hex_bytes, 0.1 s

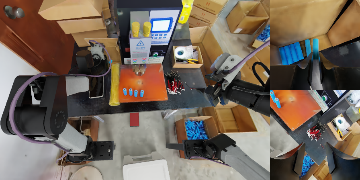R 230 366 183, -53 53 67, 59 -34 73, 49. L -146 590 408, 32 46 83, 95 -15 -28, 13. Camera 642, 1 92 40, 100 -1 0

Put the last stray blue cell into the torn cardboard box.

8008008008008008006CD7F980B8197EB7F5805FFF
